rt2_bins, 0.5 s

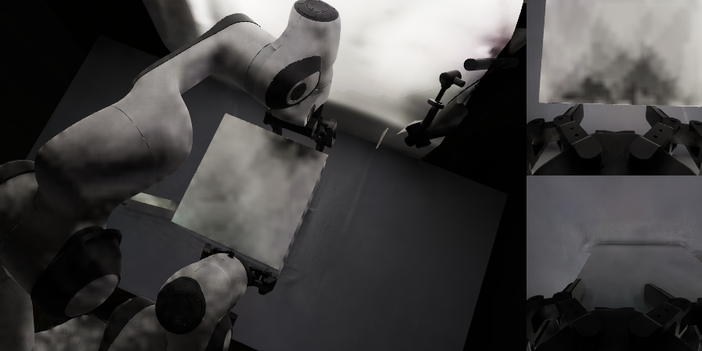R 327 -29 190, 28 -12 -95, 4 99 -12, 85. L 600 -24 212, -31 -12 -94, 0 99 -12, 85. Camera 305 -75 1084, 22 10 -97, 41 -91 0

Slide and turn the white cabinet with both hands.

0 128 127 128 129 128 128 0 128 127 127 130 128 128 0
